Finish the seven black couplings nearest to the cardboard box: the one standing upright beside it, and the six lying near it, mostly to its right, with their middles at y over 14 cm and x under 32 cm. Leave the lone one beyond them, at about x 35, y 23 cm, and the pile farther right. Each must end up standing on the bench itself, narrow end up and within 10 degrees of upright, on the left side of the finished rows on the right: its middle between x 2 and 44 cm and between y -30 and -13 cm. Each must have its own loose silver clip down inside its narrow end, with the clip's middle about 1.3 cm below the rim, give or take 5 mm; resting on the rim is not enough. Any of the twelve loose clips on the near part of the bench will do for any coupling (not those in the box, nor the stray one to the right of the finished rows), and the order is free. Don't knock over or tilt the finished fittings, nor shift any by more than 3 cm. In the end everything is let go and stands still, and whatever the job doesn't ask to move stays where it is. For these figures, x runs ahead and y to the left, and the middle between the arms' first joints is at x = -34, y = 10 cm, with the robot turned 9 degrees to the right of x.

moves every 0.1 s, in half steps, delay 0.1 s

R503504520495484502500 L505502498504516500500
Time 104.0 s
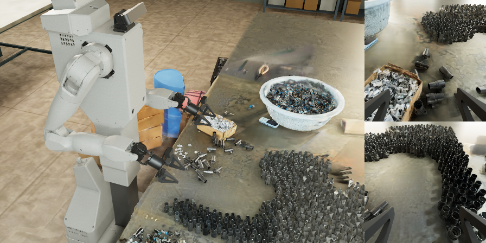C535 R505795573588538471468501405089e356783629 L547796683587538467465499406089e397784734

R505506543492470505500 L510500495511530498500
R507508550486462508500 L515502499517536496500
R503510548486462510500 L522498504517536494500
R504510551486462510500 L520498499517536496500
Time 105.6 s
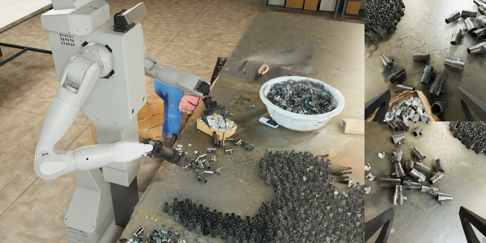C535 R508802610570563535562472426090e364776571 L553802679530565430405523480089e451769784

R513502535479468509500 L526492499521534495500
R511502538481466510500 L526492499523534496500
R514500535479468509500 L527492497523532496500
R514500535479470511500 L527492497523532496500
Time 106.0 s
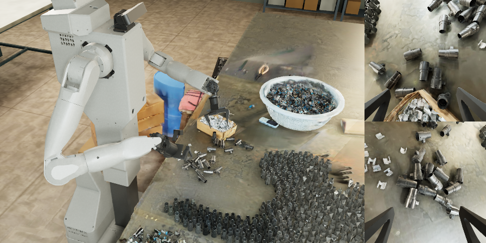C535 R509804619555573541579470447090e377774560 L555804679513575436403522507089e467762786

R515498540479468511500 L527490495520530497500
R517500541479468511500 L527490495522530498500
R516500542476466512500e603498483 L527492495522530498500
R517500545474466513500e608500492 L528490494524532498500
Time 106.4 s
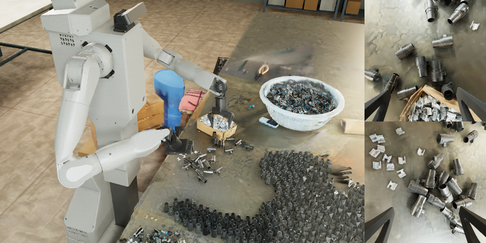C535 R509806626540582541590472468090e392773554 L557805679499585447407518531089e481758784

R520498550474466512500e614500498 L529490492524532498500
R519498556476464512500e618498504 L530490490524532498500
R518498554474464513500e622494512 L526492487526532499500
R521500553474466513500e623492519 L523492483525530501500
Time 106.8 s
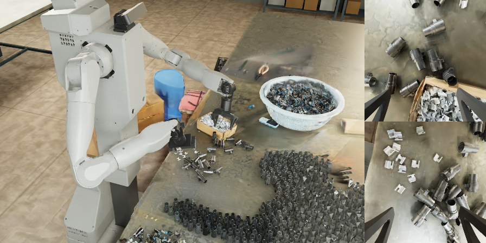C535 R509808634524591534597478491090e409773554 L560806680488593466415508553089e493755778

R521498557474466513500e626490524 L523492483523530500500
R520496555476468512500e620484526 L521490484511518498500
R518494548479472511500e607482523 L514490486501506496500e529476498
R518492537483480506500 L503494493e519472512
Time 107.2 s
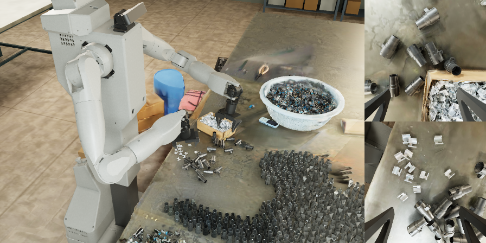C535 R510810643507597522598489515090e428771557 L564806678483597481424500566089e502754770

R517492522491490501500 L500496504
R511496517495492502500 L513486501
R499506513492490505500e544478497 L507492498
R498506516492490505500e551472496 Le512482507
